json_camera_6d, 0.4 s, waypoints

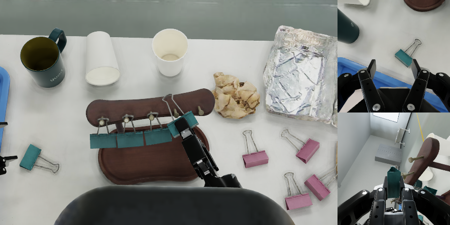R 27 26 977, -45 -83 32, 22 24 94, 21. L -321 58 1097, 44 0 90, 31 94 -16, 68. Camera 1149, 0 -35 -94
{"right": {"position": [0.027, 0.026, 0.977], "rotation": [0.862, -0.500, -0.076, 0.222, 0.241, 0.945], "gripper": 0.021}, "left": {"position": [-0.321, 0.058, 1.097], "rotation": [0.842, -0.350, -0.411, 0.313, 0.937, -0.156], "gripper": 0.068}}

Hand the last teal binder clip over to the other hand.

{"right": {"position": [0.027, 0.026, 0.977], "rotation": [0.862, -0.501, -0.077, 0.223, 0.240, 0.945], "gripper": 0.000}, "left": {"position": [-0.310, 0.068, 1.120], "rotation": [0.943, -0.101, -0.316, 0.051, 0.986, -0.161], "gripper": 0.068}}
